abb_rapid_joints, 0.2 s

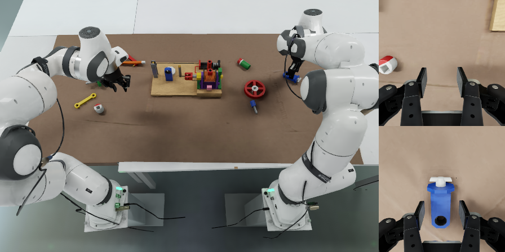R joints 10 19 -19 -110 -2 122 123, 581 -520 46, -12 -14 -98, -78 63 1, 54. L joints -37 -20 19 -141 7 124 -16, 431 342 141, 1 -1 -100, -1 -100 1, 45. Camera -179 1 1049, 42 2 -91, 0 -100 -2
T_ROB_R: MoveAbsJ [10.2,19.1,-19.5,-109.9,-2.0,121.6,122.7], vmax, fine, tool0;
T_ROB_R: g_MoveTo 54.1;
T_ROB_L: MoveAbsJ [-36.6,-20.1,18.7,-141.3,7.2,124.2,-16.1], vmax, fine, tool0;
T_ROB_L: g_MoveTo 44.9;

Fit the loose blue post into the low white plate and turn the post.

T_ROB_R: MoveAbsJ [9.9,19.6,-19.4,-111.6,-1.6,124.7,121.9], vmax, fine, tool0;
T_ROB_L: g_MoveTo 44.5;
